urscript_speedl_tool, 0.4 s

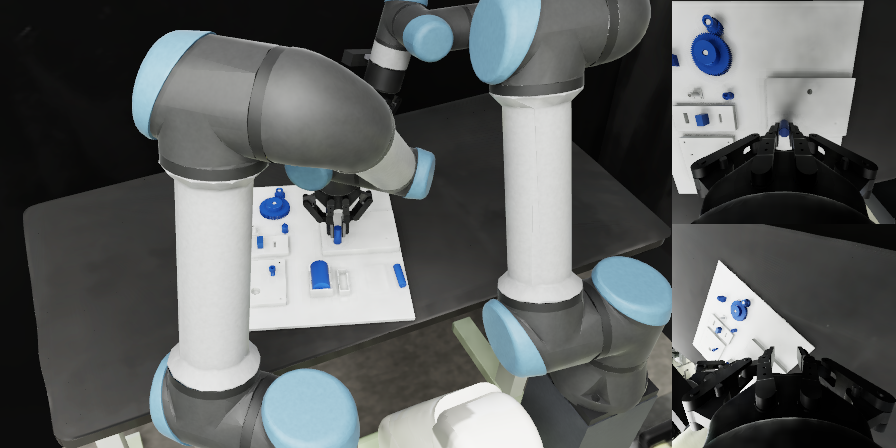R 61 846 1169, -25 94 -24, 68 34 65, 36. L 2 916 973, 0 100 -1, 100 0 8, 15. Camera 974, 0 68 73, 100 0 0

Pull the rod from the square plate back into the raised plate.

speedl(in_tool([0.000, 0.000, 0.000, 0.00, 0.00, 0.00]), a=5) # right
rq_move(148) # right
speedl(in_tool([0.000, 0.000, 0.000, 0.00, 0.02, 0.00]), a=5) # left
rq_move(163) # left
